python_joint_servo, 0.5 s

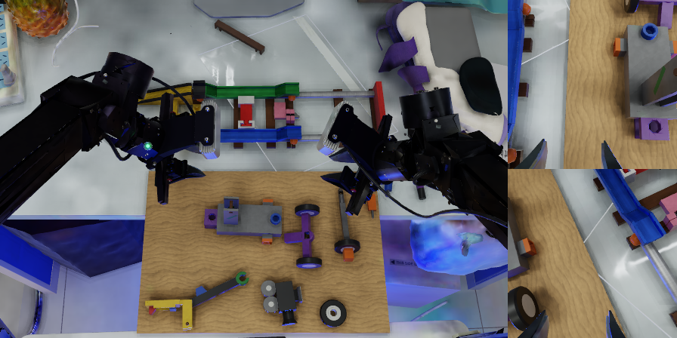R joints 11 85 48 -23 -37 -42, 307 -139 82, 25 65 -72, 90 -43 -7, 32. L joints -24 104 75 -44 34 63, 320 60 84, -2 -63 -78, -100 3 0, 33. Camera -5 -2 855, 37 -2 -93, -4 -100 1
right.servo_j([0.190, 1.491, 0.838, -0.404, -0.650, -0.741])
right.gripper.move(0.032)
left.servo_j([-0.425, 1.811, 1.315, -0.765, 0.597, 1.100])
left.gripper.move(0.033)

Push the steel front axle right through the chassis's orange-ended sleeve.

right.servo_j([0.271, 1.287, 0.685, -0.330, -0.471, -0.483])
right.gripper.move(0.033)
left.servo_j([-0.516, 1.631, 1.092, -0.639, 0.624, 1.006])
